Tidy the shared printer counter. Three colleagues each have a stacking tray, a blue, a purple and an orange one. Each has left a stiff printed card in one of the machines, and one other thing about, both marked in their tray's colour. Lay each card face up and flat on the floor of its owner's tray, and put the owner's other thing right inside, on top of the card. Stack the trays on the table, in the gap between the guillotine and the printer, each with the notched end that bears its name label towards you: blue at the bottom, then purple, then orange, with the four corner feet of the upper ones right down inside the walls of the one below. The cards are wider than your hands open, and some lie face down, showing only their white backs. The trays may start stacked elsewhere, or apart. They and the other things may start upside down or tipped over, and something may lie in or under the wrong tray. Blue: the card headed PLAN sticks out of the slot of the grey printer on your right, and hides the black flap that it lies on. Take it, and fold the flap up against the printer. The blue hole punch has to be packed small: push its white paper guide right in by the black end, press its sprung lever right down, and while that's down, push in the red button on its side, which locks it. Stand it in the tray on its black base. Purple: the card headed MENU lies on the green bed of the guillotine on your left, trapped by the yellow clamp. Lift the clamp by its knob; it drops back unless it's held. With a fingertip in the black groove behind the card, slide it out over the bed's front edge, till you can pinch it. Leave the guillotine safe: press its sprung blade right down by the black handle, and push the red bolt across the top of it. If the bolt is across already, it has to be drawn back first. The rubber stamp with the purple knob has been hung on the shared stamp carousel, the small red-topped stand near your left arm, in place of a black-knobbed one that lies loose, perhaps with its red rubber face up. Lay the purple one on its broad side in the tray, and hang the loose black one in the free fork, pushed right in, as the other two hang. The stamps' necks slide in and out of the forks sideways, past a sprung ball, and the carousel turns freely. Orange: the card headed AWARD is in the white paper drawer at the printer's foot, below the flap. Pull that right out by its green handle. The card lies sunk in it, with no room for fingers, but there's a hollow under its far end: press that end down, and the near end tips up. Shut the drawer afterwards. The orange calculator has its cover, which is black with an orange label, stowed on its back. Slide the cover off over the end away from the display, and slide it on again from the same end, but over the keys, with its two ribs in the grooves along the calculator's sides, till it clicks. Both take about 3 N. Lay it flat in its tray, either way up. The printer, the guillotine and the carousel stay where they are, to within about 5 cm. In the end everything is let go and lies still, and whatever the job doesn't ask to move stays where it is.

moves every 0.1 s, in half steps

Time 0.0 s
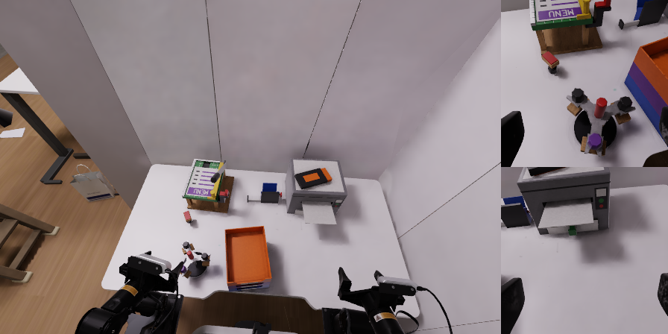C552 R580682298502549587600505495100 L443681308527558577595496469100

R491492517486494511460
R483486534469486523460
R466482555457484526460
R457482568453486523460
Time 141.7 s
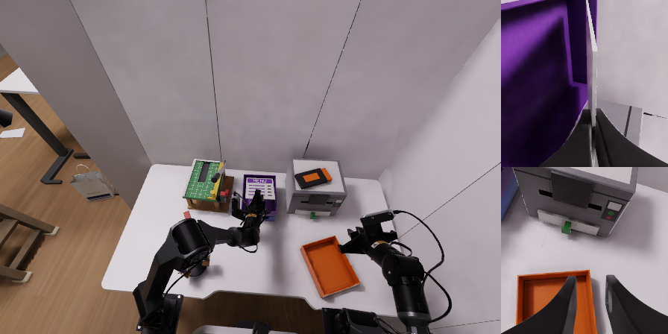C552 R582679327497572569596483522021 L512712380523535591502406535002

L500540507
L499530510
L498520513
L499512514506498499499
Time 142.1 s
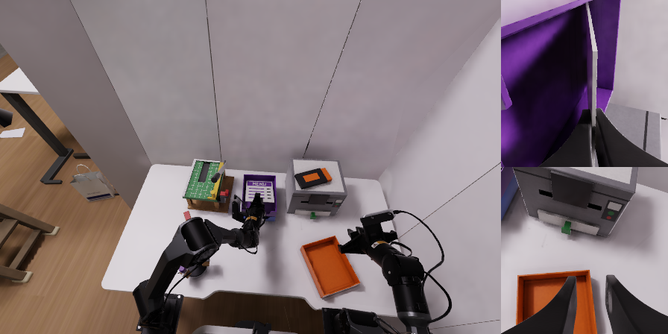C552 R582679327497572569596483522021 L512719382523535591502406535002

L500506512
L500502507
L498502504
hold
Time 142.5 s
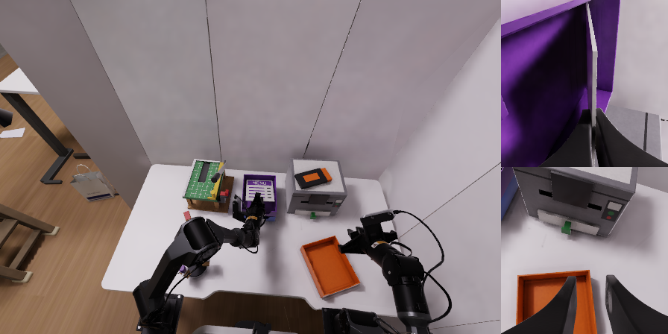C552 R582679327497572569596483522021 L513719382522533592501406534002

L497500502502500499529
L497500502502500499529
L497500502502500499519
hold
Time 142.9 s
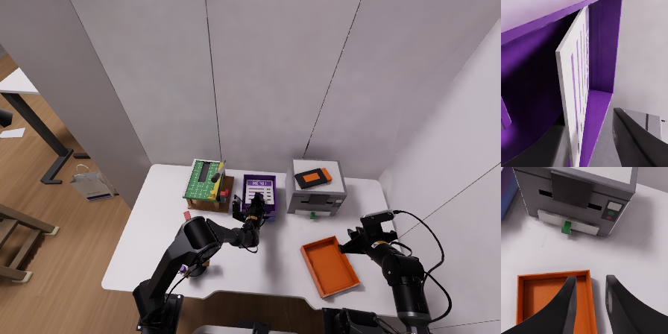C552 R582679327497572569596483522021 L512719383523533592501406534030

hold
hold
hold
L498508489485500502500
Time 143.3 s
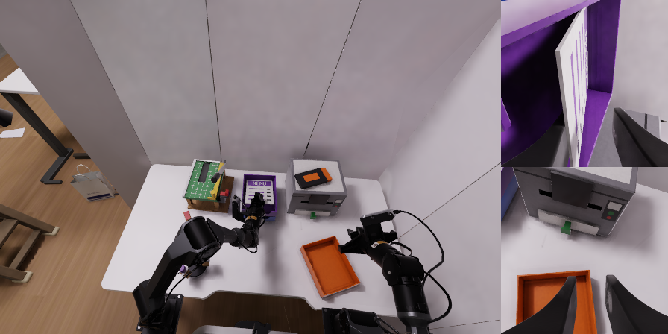C552 R582679327497572569596483522021 L512719383523533592501406534030

L498516480469500502500
L499524470455502503500
L499526468447502501500
L501514467455502499500
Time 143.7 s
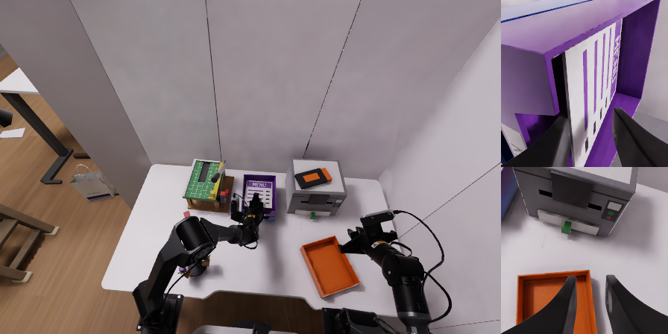C552 R582679327497572569596483522021 L510724379520553582503416554030

L504502467464502498500
L504482467479502496500
L504470467488504496500
L504450460495504496500
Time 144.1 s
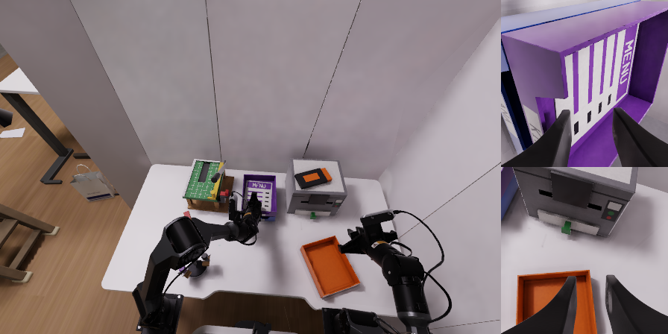C552 R582679327497572569596483522021 L508723375519562576502422562030

L501440451496504498500
L502444452496504498500
L501450462
L500470477
